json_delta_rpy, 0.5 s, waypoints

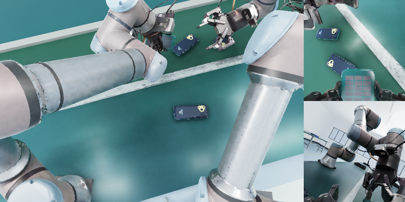R 573 -125 188, -57 82 0, 72 51 47, 77. L 588 8 135, 27 -39 -88, -90 21 -37, 59. Camera 77 -2 765, 38 6 -92, 9 -100 -3

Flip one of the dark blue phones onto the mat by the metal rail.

{"right": {"position": {"x": -0.1, "y": 0.0, "z": 0.1}}, "left": {"position": {"x": -82.5, "y": -39.0, "z": 74.0}, "rotation": {"roll": -41.8, "pitch": -8.8, "yaw": 14.3}, "grip": 0.46}}
